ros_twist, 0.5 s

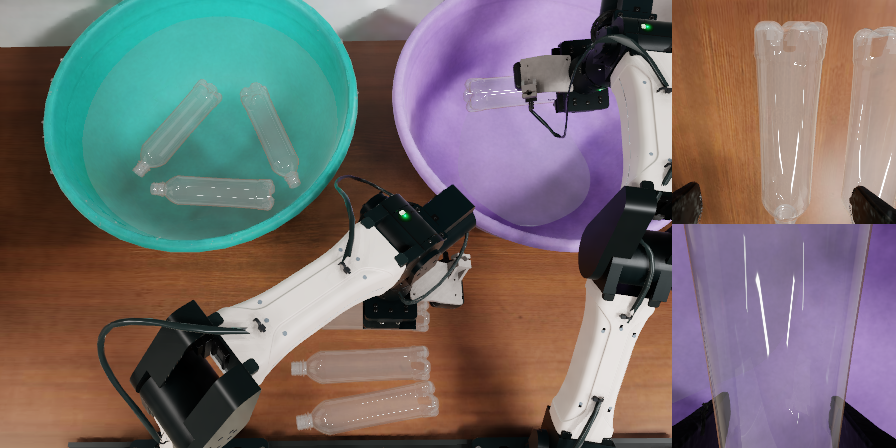R 559 -314 135, 41 6 -91, 91 8 41, 49. L 221 -23 122, 1 0 -100, -100 2 -1, 70. Camera 19 34 900, 37 1 -93, -1 -100 -2

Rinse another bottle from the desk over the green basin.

right_twist: {linear: {x: 0.031, y: 0.002, z: -0.110}, angular: {x: 0.00, y: 0.01, z: 0.00}}
right_gripper: {position: 0.007}
left_twist: {linear: {x: 0.001, y: -0.001, z: -0.119}, angular: {x: 0.01, y: 0.01, z: 0.02}}
left_gripper: {position: 0.071}
